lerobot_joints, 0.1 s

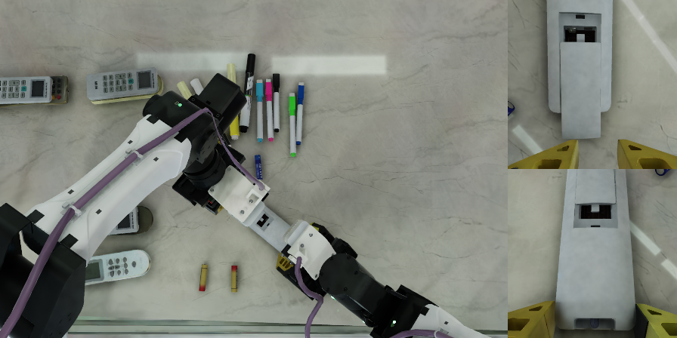R joints 56 84 13 30 3 4, 186 -58 14, 48 57 -67, 77 -64 0, 44. L joints -34 117 86 -63 20 94, 267 55 49, -27 -24 -93, -78 62 7, 21. Camera 151 -1 847, 20 1 -98, 0 -100 -1
{"right_j1.pos": 55.6, "right_j2.pos": 83.9, "right_j3.pos": 12.7, "right_j4.pos": 29.7, "right_j5.pos": 3.4, "right_j6.pos": 3.9, "right_grip.pos": 47, "left_j1.pos": -34.3, "left_j2.pos": 117.2, "left_j3.pos": 85.5, "left_j4.pos": -62.9, "left_j5.pos": 19.8, "left_j6.pos": 94.1, "left_grip.pos": 23}

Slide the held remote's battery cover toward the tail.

{"right_j1.pos": 55.6, "right_j2.pos": 83.9, "right_j3.pos": 12.7, "right_j4.pos": 29.7, "right_j5.pos": 3.4, "right_j6.pos": 3.9, "right_grip.pos": 36, "left_j1.pos": -34.2, "left_j2.pos": 117.3, "left_j3.pos": 85.7, "left_j4.pos": -60.4, "left_j5.pos": 21.2, "left_j6.pos": 95.9, "left_grip.pos": 22}
